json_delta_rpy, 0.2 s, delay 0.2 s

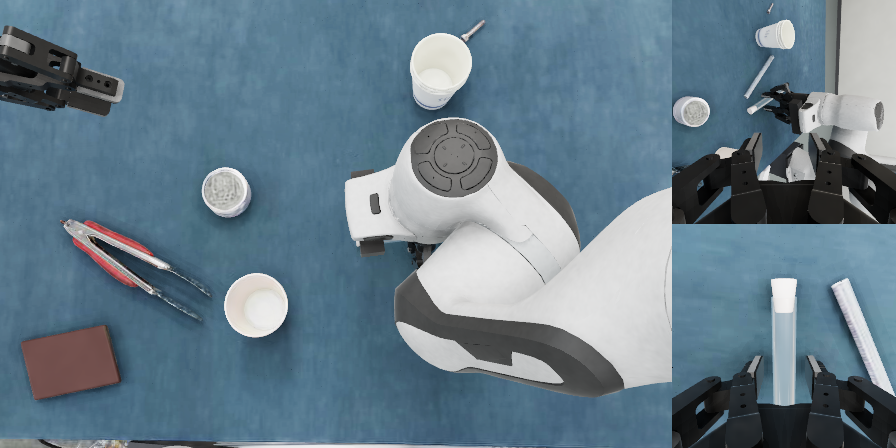R 365 -20 25, 0 0 -100, 98 21 0, 38. L 418 304 292, -4 -85 -53, -2 -53 85, 42. Camera 206 54 866, 19 3 -98, 9 -100 -2

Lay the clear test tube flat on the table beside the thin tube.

{"right": {"position": {"x": 0.2, "y": 0.1, "z": 13.4}, "grip": 0.45}}
